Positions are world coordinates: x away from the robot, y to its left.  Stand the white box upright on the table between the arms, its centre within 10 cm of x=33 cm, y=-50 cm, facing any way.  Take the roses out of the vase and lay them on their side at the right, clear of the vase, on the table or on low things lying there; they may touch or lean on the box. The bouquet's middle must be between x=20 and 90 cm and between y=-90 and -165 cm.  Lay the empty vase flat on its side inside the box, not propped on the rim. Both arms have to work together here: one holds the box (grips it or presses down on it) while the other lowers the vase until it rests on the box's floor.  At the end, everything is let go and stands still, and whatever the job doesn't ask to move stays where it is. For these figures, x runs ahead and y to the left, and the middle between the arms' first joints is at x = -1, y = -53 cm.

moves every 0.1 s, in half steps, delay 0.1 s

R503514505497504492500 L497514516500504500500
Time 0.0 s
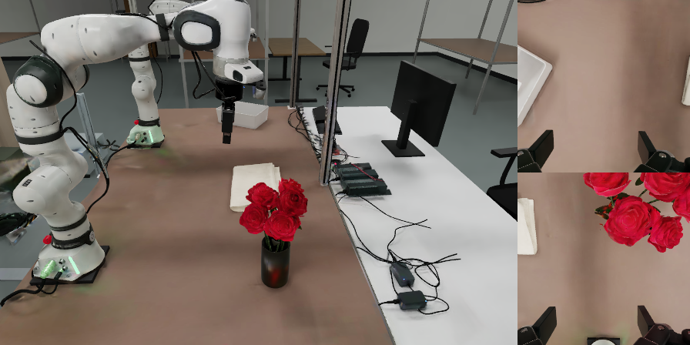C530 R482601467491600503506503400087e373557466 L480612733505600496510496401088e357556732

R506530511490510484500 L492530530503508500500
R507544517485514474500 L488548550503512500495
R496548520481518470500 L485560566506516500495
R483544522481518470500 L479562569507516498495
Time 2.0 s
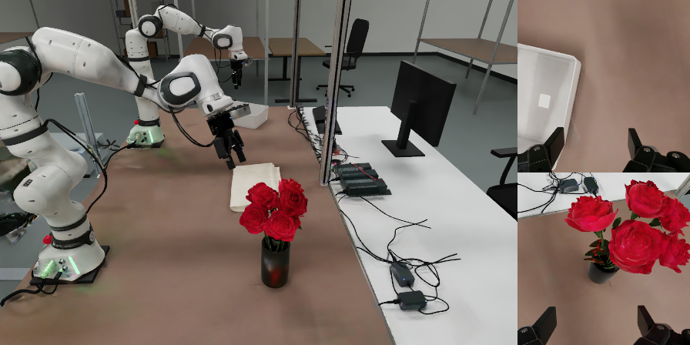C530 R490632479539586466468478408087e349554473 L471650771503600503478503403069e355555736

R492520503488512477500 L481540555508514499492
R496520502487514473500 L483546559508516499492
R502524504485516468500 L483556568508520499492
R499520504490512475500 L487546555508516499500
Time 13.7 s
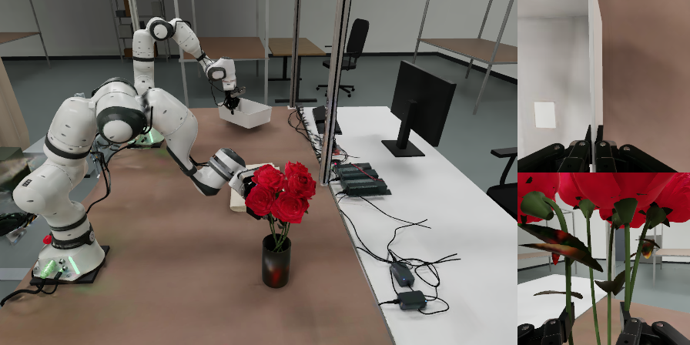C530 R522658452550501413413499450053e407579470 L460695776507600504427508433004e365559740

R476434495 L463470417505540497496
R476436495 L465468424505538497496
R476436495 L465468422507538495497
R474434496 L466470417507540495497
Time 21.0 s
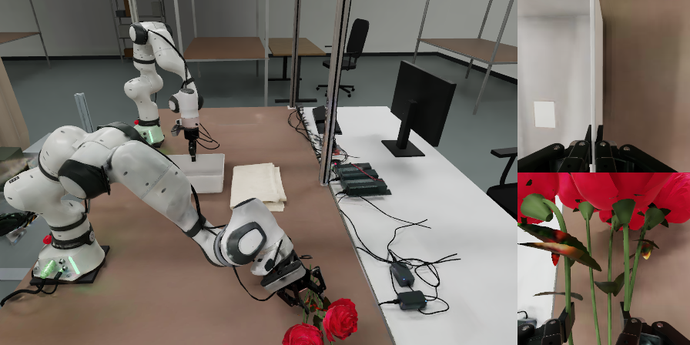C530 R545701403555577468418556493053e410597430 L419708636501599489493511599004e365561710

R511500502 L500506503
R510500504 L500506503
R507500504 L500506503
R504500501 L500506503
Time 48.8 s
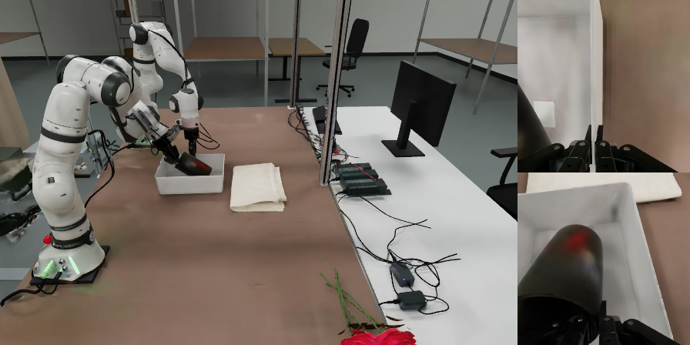C530 R410697599551586499496501400011e379569504 L419708636501599489493511599004e365561710

R480612499495496485490 L500506503
R500612500495498485490 L500506503
R517608499495498485490 L500506503
R527602500493500486490 L500506503
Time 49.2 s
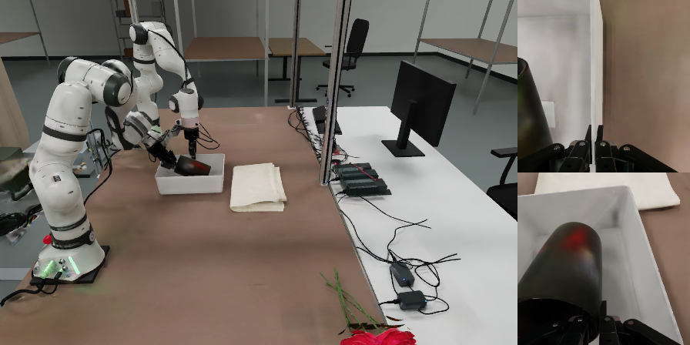C530 R409703599564577500498502400012e377572510 L419708636501599489493511599004e365561710

R520588504494500492490 L500506503
R518580507494500492490 L500506503
R516574509495500490490 L500506503
R516570509495498490490 L500506503
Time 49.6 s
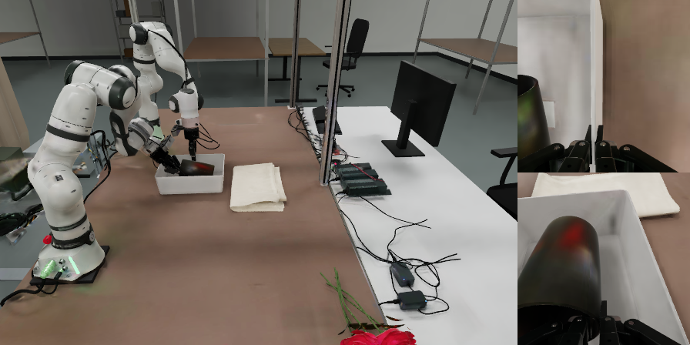C530 R414707598569572498497500400012e379575513 L419708636501599489493511599004e365561710

R509566511497498495490 L500506503
R506562511497498495490 L500506503
R506558511498498493490 L500506503
R509558511498498493490 L500506503
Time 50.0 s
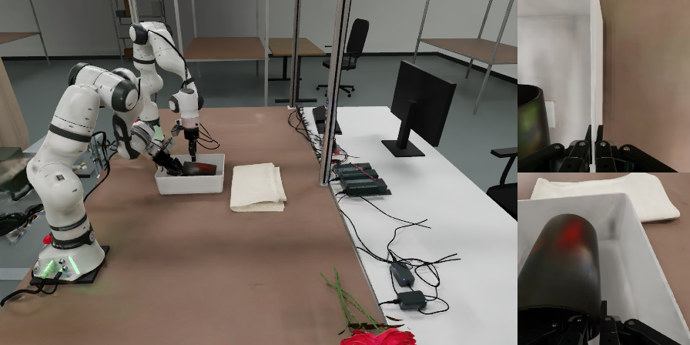C530 R417709597572569497497500400012e380578516 L419708636501599489493511599004e365561710

R509556511498498490490 L500506503
R508554512498498493490 L500506503
R502550513497498495490 L500506503
R497546513 L500506503
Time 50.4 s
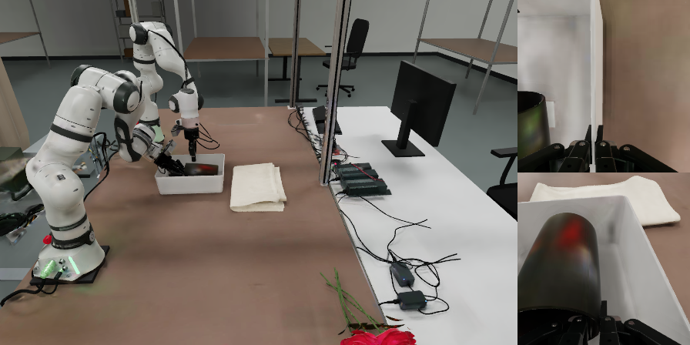C530 R419711597575566497496500400013e380580518 L419708636501599489493511599004e365561710

R494544513 L500506503
R492544515 L500506503
R494544513 L500506503
R491542513 L500506503
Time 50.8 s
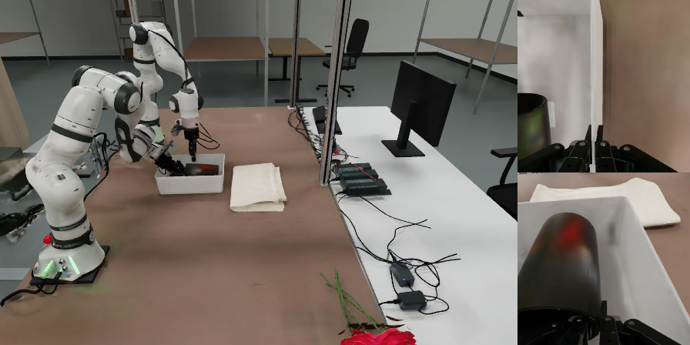C530 R420712597576565497496499400013e380580518 L419708636501599489493511599004e365561710

R491540511 L500506503
R489540509 L500506503
R489540509 L500506503
R489540509 L500506503
R489540509 L500506503
R489540509 L500506503
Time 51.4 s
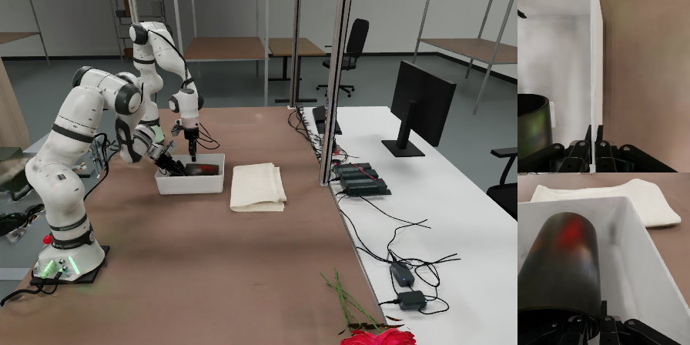C530 R420712598577564496496499400013e380581519 L419708636501599489493511599004e365561710

R489538509 L500506503
R490534505 L500506503
R492530503 L500506503
R492528501500498506490 L500506503
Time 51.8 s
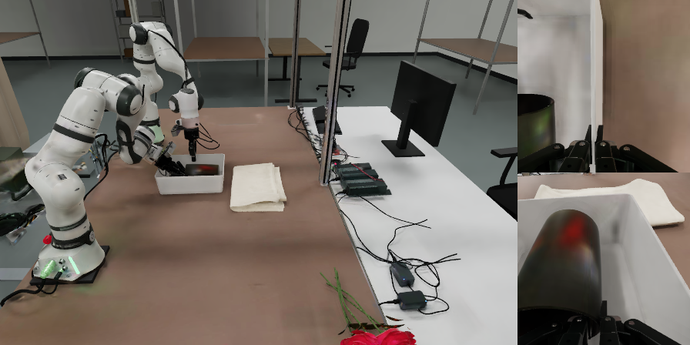C530 R419713599577563497497499400013e381583520 L419708636501599489493511599004e365561710

R493528499500498506490 L500506503
R493526499500498506490 L500506503
R493526499499498507490 L500506503
R493526499499498507490 L500506503
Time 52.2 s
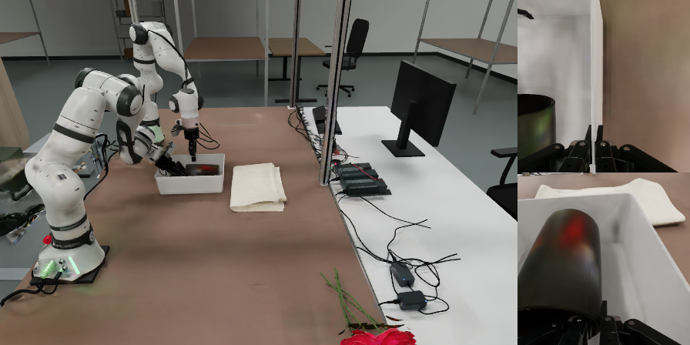C530 R419714599578563497497499400013e381583521 L419708636501599489493511599004e365561710

R497514503499498507490 L500506503
R503502505499498507490 L500506503
R503498505499498507517 L500506503
R502496504498498506517 L500506503
R499492502498498506517 L500506503
R494490500498498506510 L500506503
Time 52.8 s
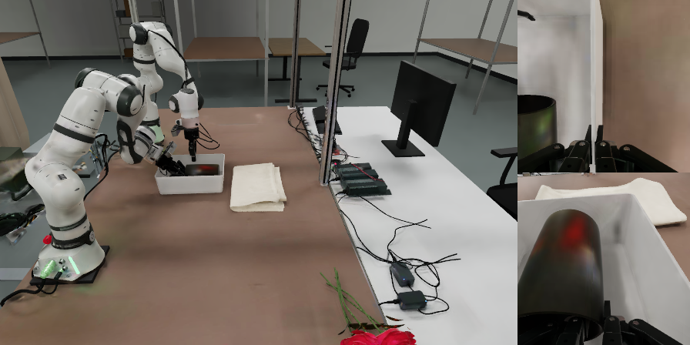C530 R420713600577563498497500400025e381583521 L419708636501599489493511599004e365561710

R479474497498498506500 L500506503500500500532
R463456497496498505500 L500506503500500500532
R447436494495498506500 L500506503500500500532
R441418488496498505500 L499504502500500500519
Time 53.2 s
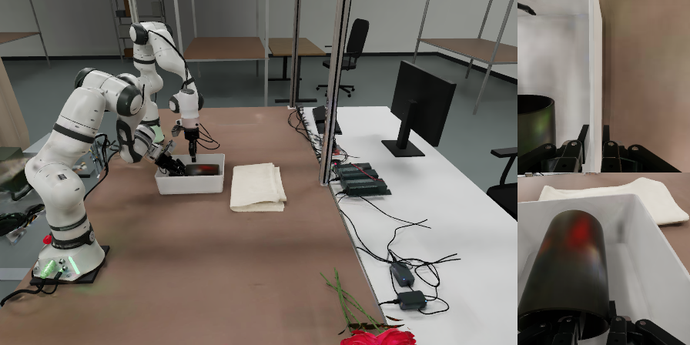C530 R418712602577564498497501400030e380582520 L419709637501599489493511599023e366561709

R452396479495498509500 L497482500500500500507
R464384466494498513500 L497462503
R476382455494498516500 L498448506
R484366446497498524500 L494424513
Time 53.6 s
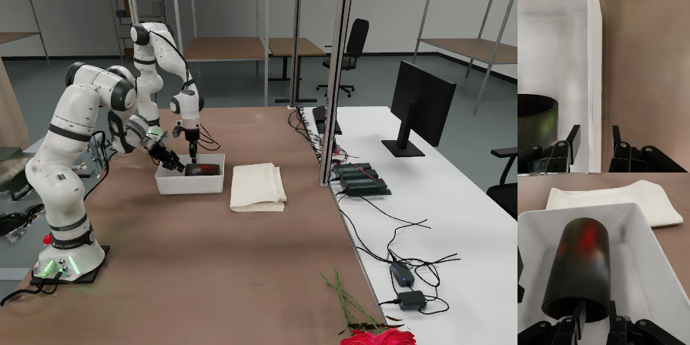C530 R411699604573569498497501400030e376574514 L420709636501599489492511599036e366561710

R486352440496498531500 L489402522
R487356441498496530500 L485376535
R491366444499494526500 L481360547
R489412448499494513500 L478364553
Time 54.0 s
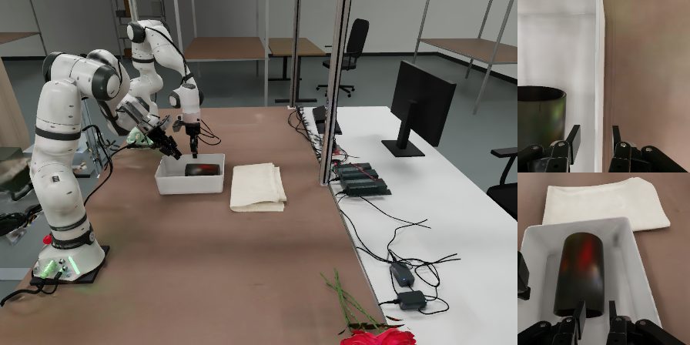C530 R410682601561579497496500400030e370565502 L421700637501599489491511599036e360559713

R488456455498496506500 L474382551
R485490463 L469408547
R484504470 L469430542
R487504475 L470450535
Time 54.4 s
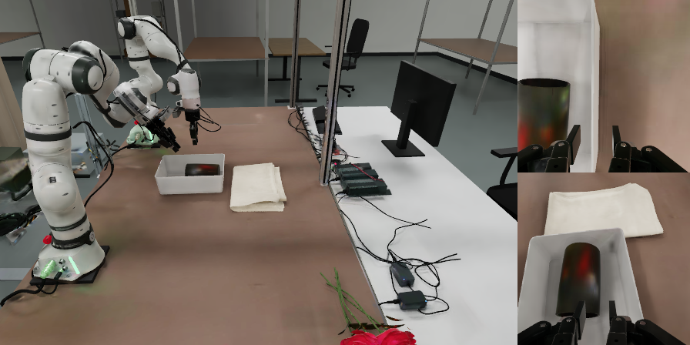C530 R410673598559581498497500400030e363560495 L422684642502599490492510599036e348555719

R490500478 L472458529
R489498480 L474462527
R490498481 L475464526
R493496481 L475464526
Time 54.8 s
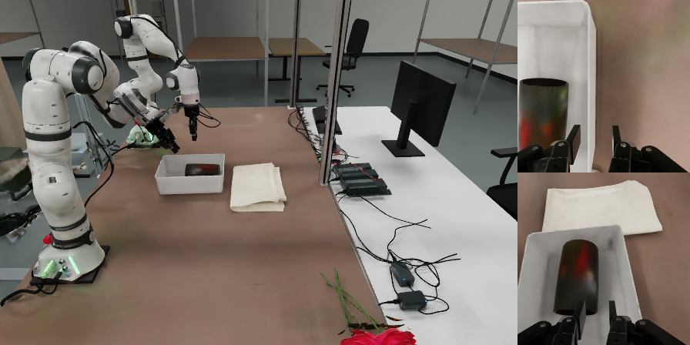C530 R409674597558581498497500400030e363560495 L421680644502600490492510599036e344554721

R495492482 L473462524
R493492483 L473462524
R493492483 L473464522
R493490483 L474468520
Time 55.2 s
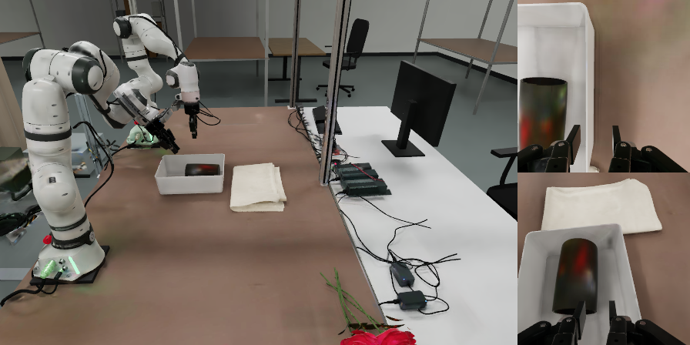C530 R409675597558582498497500400030e364560495 L421677646502600491491510599036e342554722

R493490483 L474474517
R495490485 L473478516
R496490483 L474482515497504503500
R496490483 L474482515497504503500
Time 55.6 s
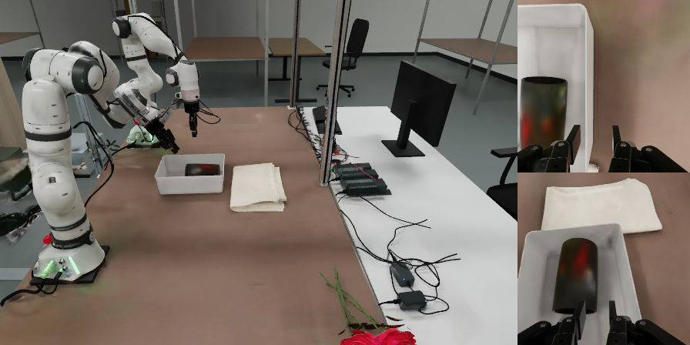C530 R409675597558582498497500400030e363560495 L421676646502600491492509599036e340554723

R496490483 L474482515
R495490485 L474482515
R495490485 L474482515
R495490485 L478482513
R496492486 L485484511
R496492486 L490488505
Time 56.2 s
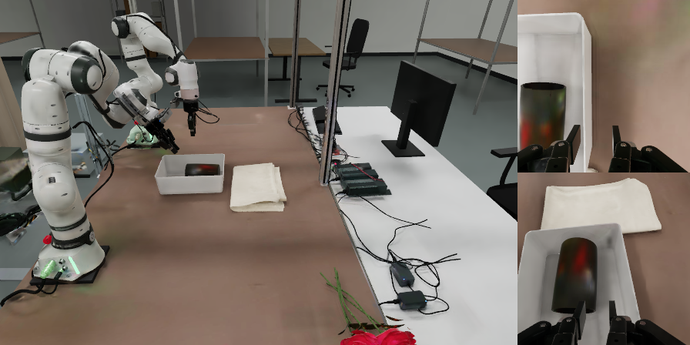C530 R409674597557582498497499400030e363560494 L418675648500599490493510599036e338554724

R498492487 L494494500
R496492489 L498498496
R496492489 L501502493
R496492489 L501502493
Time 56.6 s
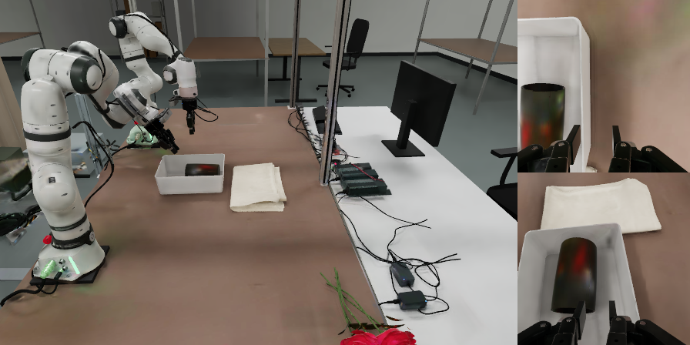C530 R409674597557582498497499400030e363560494 L418673649501599490493510599036e335553725

R496492489 L502502491
R496492489 L502502491
R498492490 L502502491
R499494492 L502502491
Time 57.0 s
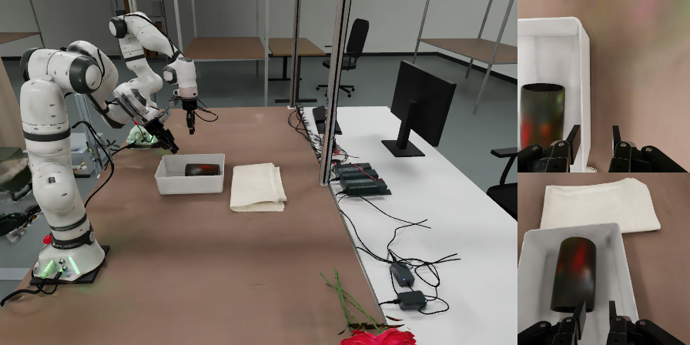C530 R409674596557582498498499400030e362559494 L418674649501599490493510599036e335553725

R500496494 L502502491
L504502493
L504502493
L505502494
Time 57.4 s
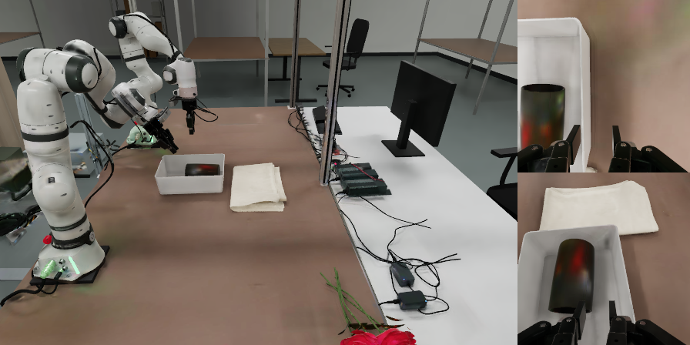C530 R408673595558582498498499400030e361559493 L417674649501599490493510599036e335553725

L504502493
L504502493
L504502493
L505502494
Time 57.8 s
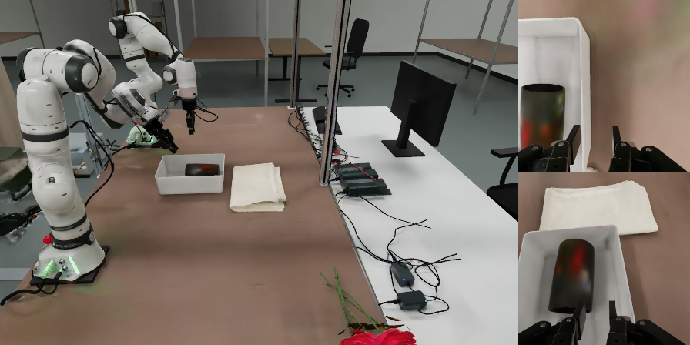C530 R408673595558582498498499400030e361559493 L417674649501599490493510599036e335553725

L505502494
L505502494
L504502493
L504502493
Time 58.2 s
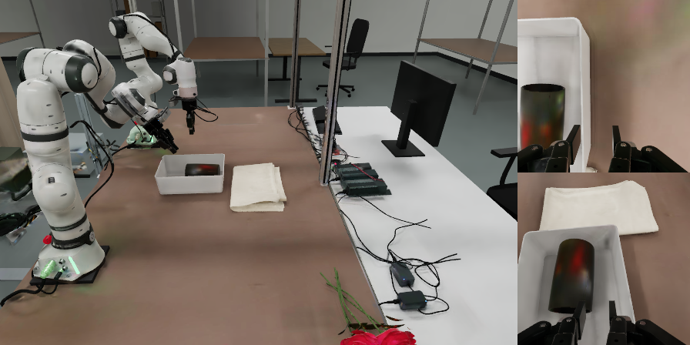C530 R408673595558582498498499400030e361559493 L417674649501599490493510599036e335553725

L504502493
L504502493
L505502494
L505502494
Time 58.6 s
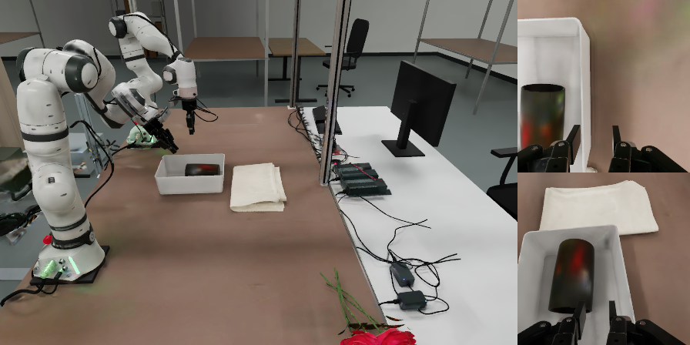C530 R408673595558582498498499400030e361559493 L417674649501599490493510599036e335553725

done
